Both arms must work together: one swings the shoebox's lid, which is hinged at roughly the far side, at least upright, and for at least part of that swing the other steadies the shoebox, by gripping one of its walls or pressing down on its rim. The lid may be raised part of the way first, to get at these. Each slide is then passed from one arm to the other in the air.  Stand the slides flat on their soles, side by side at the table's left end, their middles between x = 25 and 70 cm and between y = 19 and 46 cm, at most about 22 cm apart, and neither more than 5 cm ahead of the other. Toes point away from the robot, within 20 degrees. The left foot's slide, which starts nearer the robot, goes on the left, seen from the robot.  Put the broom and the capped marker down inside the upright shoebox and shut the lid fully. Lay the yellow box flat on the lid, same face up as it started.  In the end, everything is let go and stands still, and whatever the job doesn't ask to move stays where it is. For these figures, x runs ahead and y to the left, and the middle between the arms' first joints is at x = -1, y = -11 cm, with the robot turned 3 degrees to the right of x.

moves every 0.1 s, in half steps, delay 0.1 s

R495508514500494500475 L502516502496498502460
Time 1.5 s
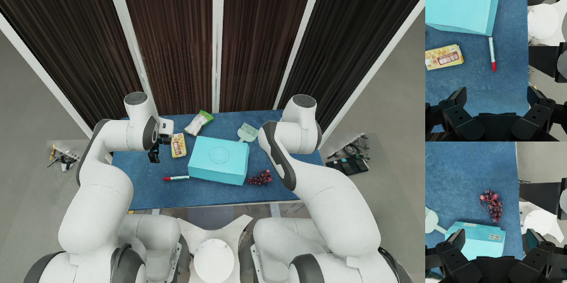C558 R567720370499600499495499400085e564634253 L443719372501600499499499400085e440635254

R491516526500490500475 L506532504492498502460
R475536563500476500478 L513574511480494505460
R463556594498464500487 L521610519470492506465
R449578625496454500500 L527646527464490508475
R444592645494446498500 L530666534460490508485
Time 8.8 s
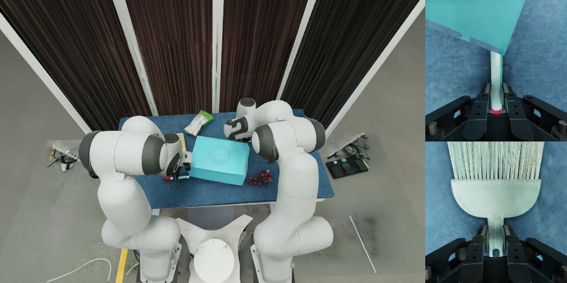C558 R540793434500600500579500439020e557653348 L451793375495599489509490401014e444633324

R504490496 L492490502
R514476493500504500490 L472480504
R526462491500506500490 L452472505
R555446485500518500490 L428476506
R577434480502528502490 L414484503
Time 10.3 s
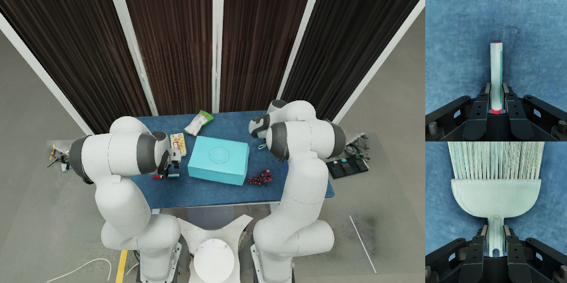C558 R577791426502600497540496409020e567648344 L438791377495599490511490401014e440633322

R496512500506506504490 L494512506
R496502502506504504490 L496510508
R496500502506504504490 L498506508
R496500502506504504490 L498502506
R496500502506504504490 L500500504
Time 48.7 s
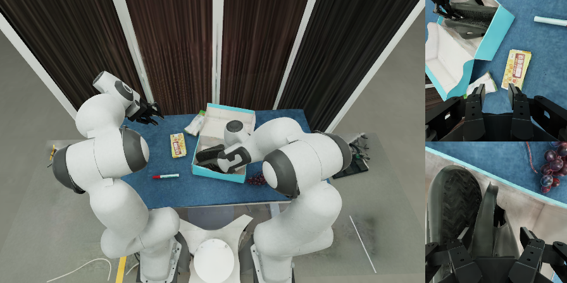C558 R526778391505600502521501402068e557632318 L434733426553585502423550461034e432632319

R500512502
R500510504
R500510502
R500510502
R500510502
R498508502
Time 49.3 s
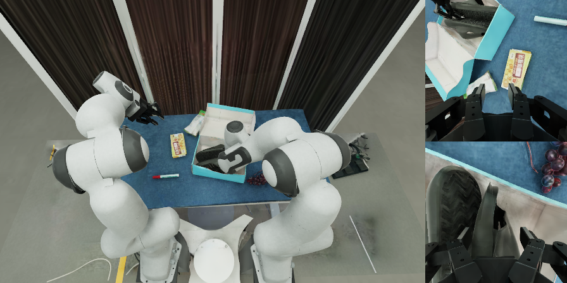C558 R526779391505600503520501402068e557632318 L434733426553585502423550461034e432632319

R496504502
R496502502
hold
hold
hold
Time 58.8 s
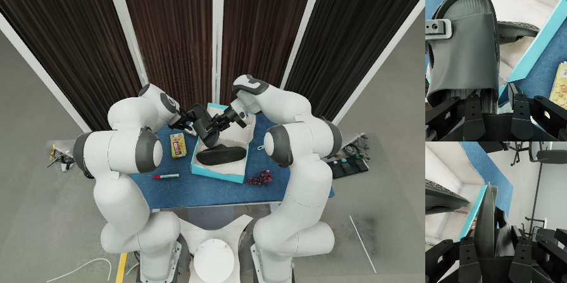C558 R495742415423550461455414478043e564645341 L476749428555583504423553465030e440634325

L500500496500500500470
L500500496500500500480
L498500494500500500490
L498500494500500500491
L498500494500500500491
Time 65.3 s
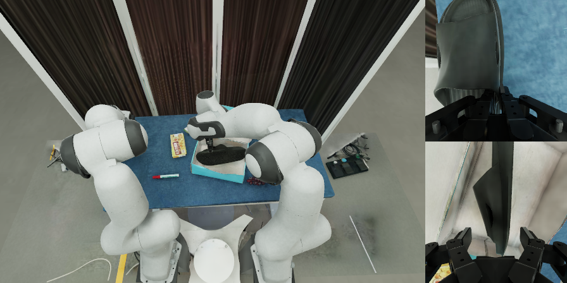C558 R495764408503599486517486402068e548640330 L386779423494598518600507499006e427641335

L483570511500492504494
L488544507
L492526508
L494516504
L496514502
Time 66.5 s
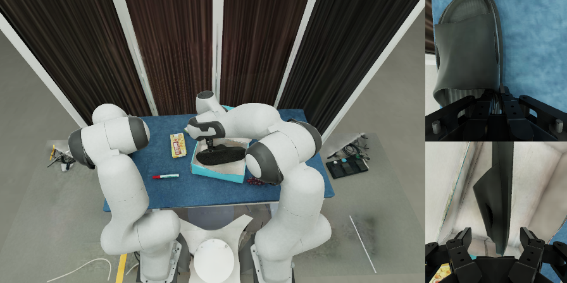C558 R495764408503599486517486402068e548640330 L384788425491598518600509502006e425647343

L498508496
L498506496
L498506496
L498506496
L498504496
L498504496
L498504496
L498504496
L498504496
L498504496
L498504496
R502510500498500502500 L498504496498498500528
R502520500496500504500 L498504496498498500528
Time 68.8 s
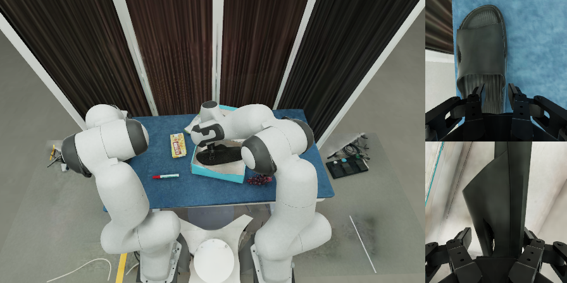C558 R496782406500598481518482403068e546646338 L384769423490598519599510504034e428639332

R496506496 L542428458
R498502496 L530458460
R498502496 L522478463
R498502496 L518484467
R498502496 L518482469
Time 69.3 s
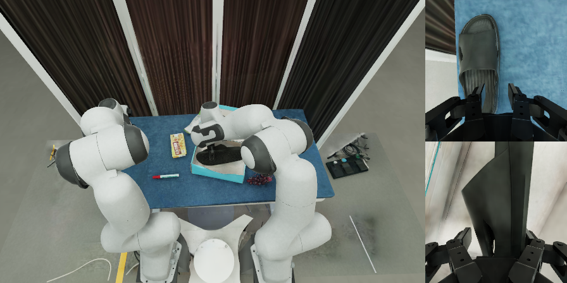C558 R496782406500598481518482403068e546647339 L387762421490598519600509504034e431634324

R498502496 L517480473
R498500496 L515478477
R498498498 L513480483
R498496498 L507486490
R498496498 L502492494
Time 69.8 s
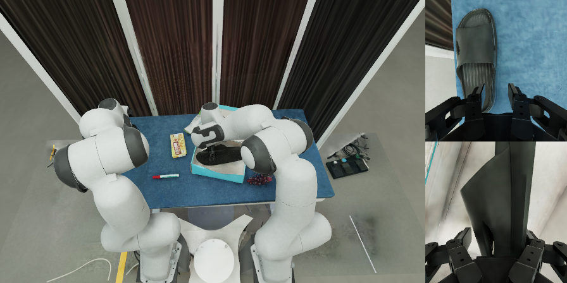C558 R496783405499598482519483403068e546647339 L389760418491598517600508503034e432632321

R498496498
R500496500 L498504502
L498506506
L498504506
L498504506
L498504506
L498504506
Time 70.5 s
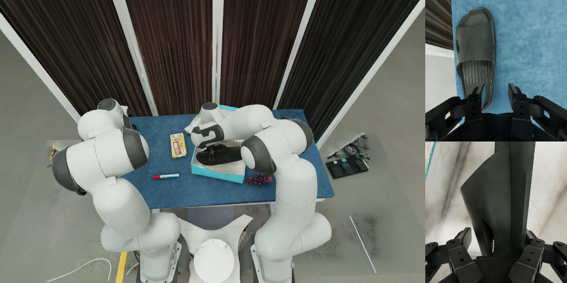C558 R495783405499598482519483403068e546647339 L389759417492598518600508503034e432632319

L498504506
L498504506
L498504506
L498502508
L498500508
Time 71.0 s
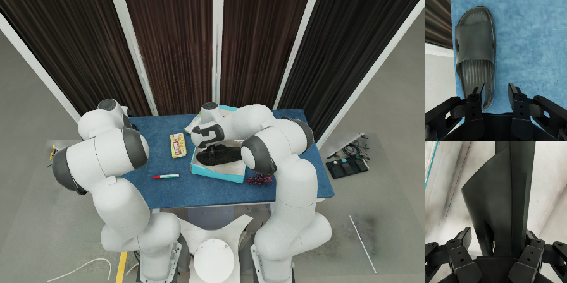C558 R496782406499598482519483403068e546647338 L389760416492598517600508503034e432632319

L498498508
L498498506
hold
hold
hold
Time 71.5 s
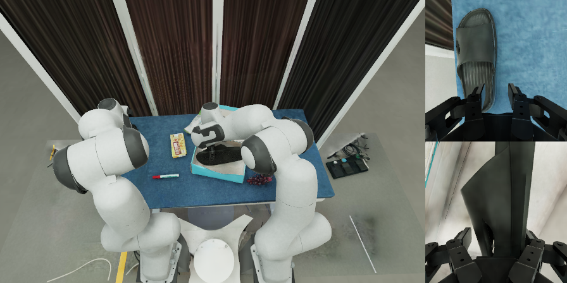C558 R496783406499598482519483403068e546646339 L389760417491598517600508503034e432632320

hold
R500500498500500500460 L514492503498510502500
R500500498500500500460 L528484507496518504500
R500500498500500500460 L557466517490538505500
R500500500500500500460 L583448522484556507500
R500502500498500500460 L591436521482566505500
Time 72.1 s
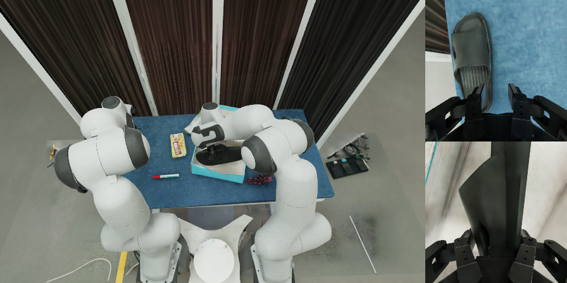C558 R496782405499598482519483403053e546646338 L395758420491598515599511489034e433632320

R500500500500502500460 L589430519484570503500
R500494502500502500460 L570438510488566499500
R500488502 L552450503490564497500
R500470502 L542460498492560494500
R500454502 L542464496492558492500
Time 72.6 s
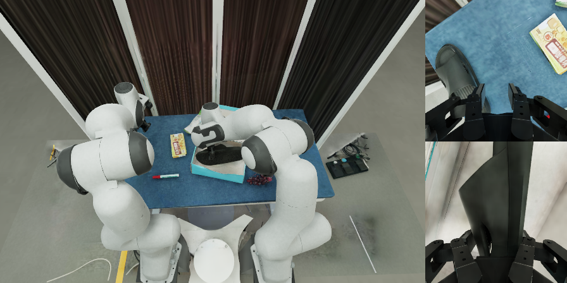C558 R496782405498598482519483403051e547645337 L409749426494599512586511451034e436631317

R500424500 L544466498493558490500
R500398500 L548464499495558490500
R500370498 L554460503497568488500
R500352498 L560456505499576486500
R498358498506488502490 L570448508505596484500
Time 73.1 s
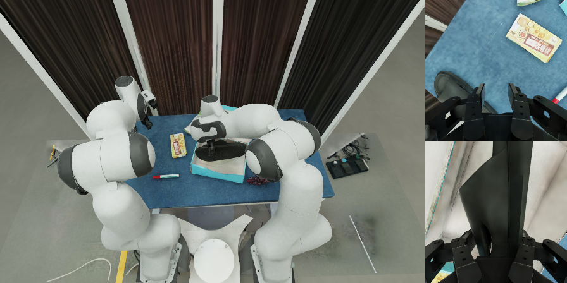C558 R496766405498598482518483403051e549640330 L417744428502599510562506422034e437630317

R494372500514478505490 L578442510509610480500
R490410495528458507490 L585438513515624479500
R487444489538442510490 L587436513519632477500
R489472487547428515490 L585438515529634474500
R493488488553422519490 L581440514538634470500
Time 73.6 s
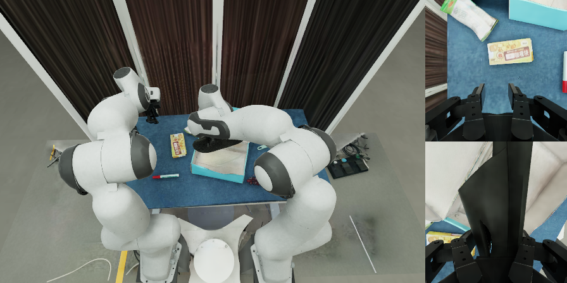C558 R492749406495600495540497408051e552633318 L430736432519598510502510401034e437630316

R500490492553422525490 L573444512542626468500
R504488494548424531490 L567448512546622466500
R508484498538434530490 L563456511542608468500
R512484503531450522490 L542470510529574478500
R508482506527454521490 L541476512527564479500
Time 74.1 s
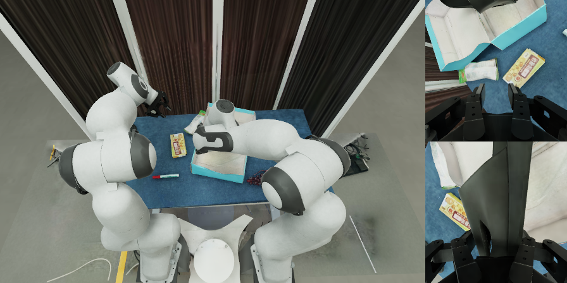C558 R491748404471595515575532441051e554629308 L444727434545589510438539432034e437631317

R502484508521464517490 L530484510519544485500
R499484512521458523490 L540484508517540485500
R499486516521456525490 L550484507515538485500
R499486516517462523490 L542484504511530487500
R501486520514452529490 L556488505509522488500
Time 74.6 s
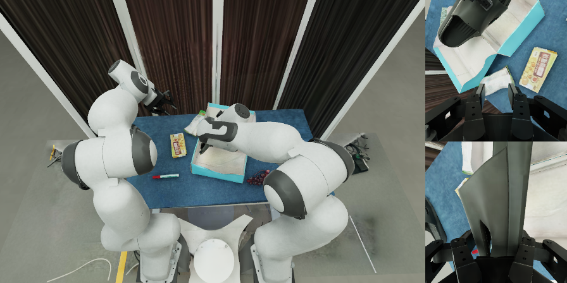C558 R492747405456588516580547463051e555629306 L450725436552585507427548451034e437631320

R497486520509460525490 L540490502505514490500
R496482530510446537490 L558494501504510492500
R496482542507434548490 L574496502504508492500
R495484554505422558490 L590498503504506494500
R498490570499418562490 L600500505504504496500
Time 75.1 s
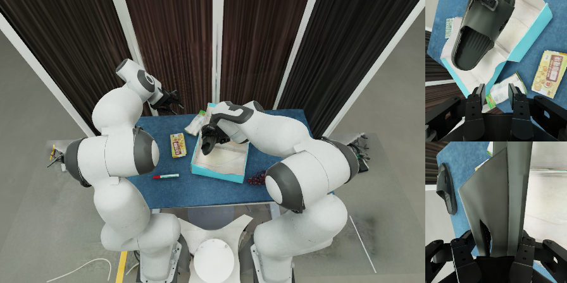C558 R493744404435576502576565493051e558630311 L460725436555584504425551458034e438632321

R500496582493416562490 L600504505
R498506578491424552490 L594504505
R496516572490434544490 L586506505
R493522556493452528490 L564504503
R494520540495468516490 L546504502
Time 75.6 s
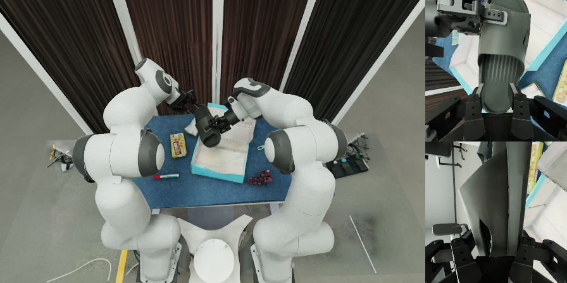C558 R494741414419547465543588519051e563642336 L480725437555583503424551460034e442632322

R495516526498480506490 L524502501
R497508516498486502490 L510500503
R499504510498488500490
R502504506498490498490
R502506506498494498490
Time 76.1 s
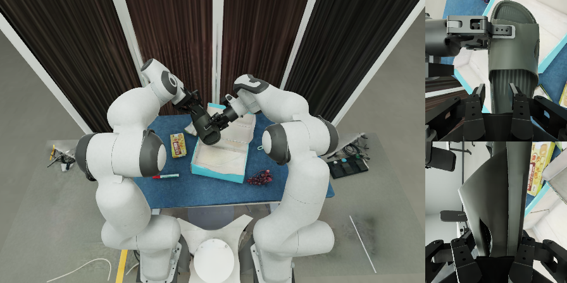C558 R493741417421544458538590522051e564648344 L482726437555584503424551460034e443632322

R500508504
R498508502
R498504500 L502502496
L500502494
L500500494
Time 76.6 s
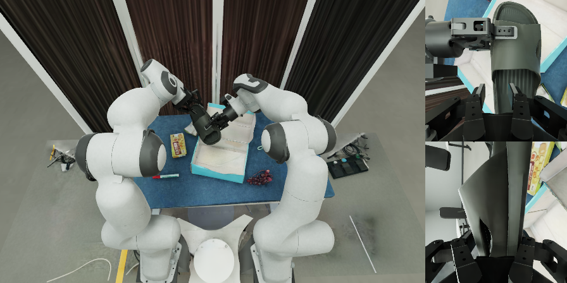C558 R493743417421544457538590522051e564650346 L482726438556583505426552459034e443632322

R498496498 L500498494
L500496496
L500496496
L500496496
R502498498 L500496496
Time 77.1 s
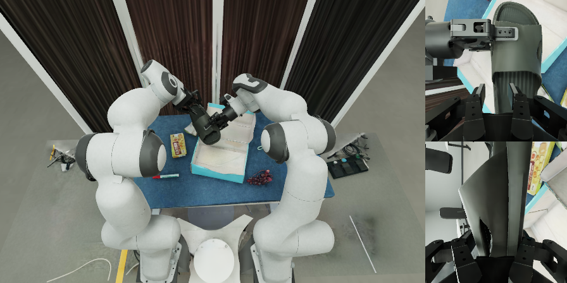C558 R493743417421544457539590521051e563650346 L483726437556583505426552459034e443632322

R502498498
hold
hold
hold
hold
hold
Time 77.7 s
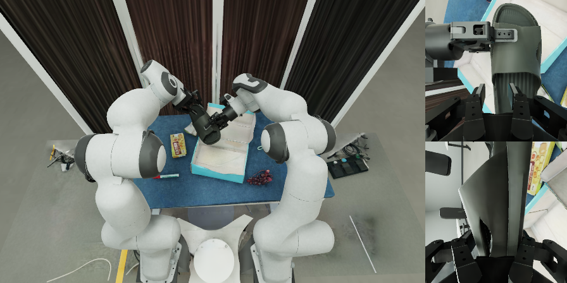C558 R493742417421544457539590521051e563650346 L483725437556583505425553459034e443632321

R502500496
R502502496
R502502496
hold
hold
hold
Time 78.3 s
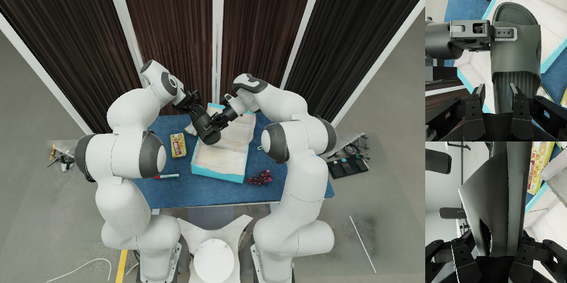C558 R493742417421544457539590521051e563650346 L483725437556583505425553459034e443632321

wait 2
L504506502
L510510501498500498500
L524524499
L536536498496502498500
L544548500
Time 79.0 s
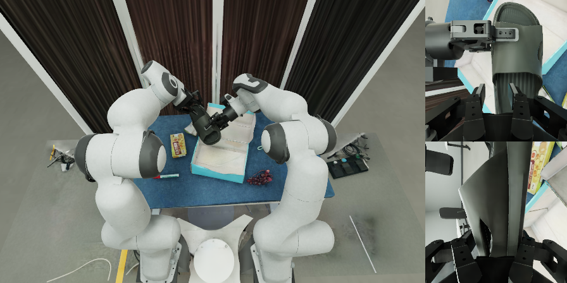C558 R493742417422544457539590521051e563650345 L485727436557582505426553459034e443632322

L546556502496502498500
L540556506
L534552508
L524540507
L518528507
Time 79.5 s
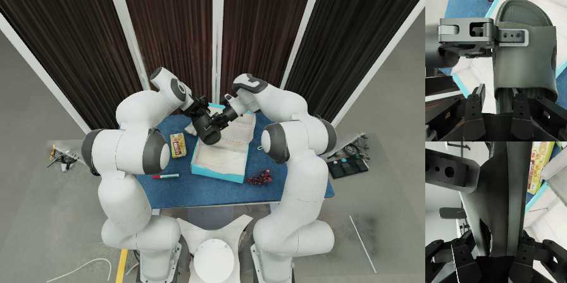C558 R493742417422544457539590521051e563650345 L492736436557582503426553458034e445634326

L510516507
L506510506
L504506506
L504506506
L504506504
L504506504
L504506504
L502504504
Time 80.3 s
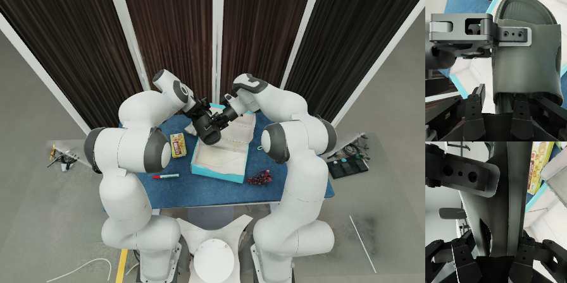C558 R493742417421544457539590521051e563650345 L493737436557582503426553458034e445635327

L502502504
L502498504
L502496506
L502496506
L500496504
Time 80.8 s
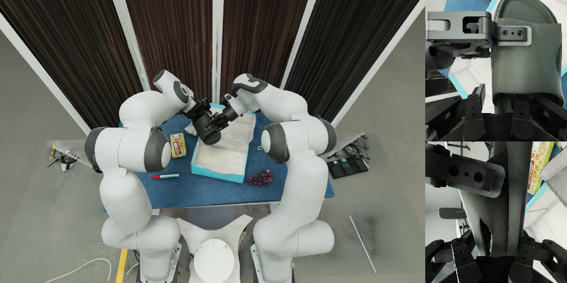C558 R493742417422545457539590521050e563650345 L493738436557582503426553459034e445635328

L500498504
hold
hold
hold
L500500498498500500466
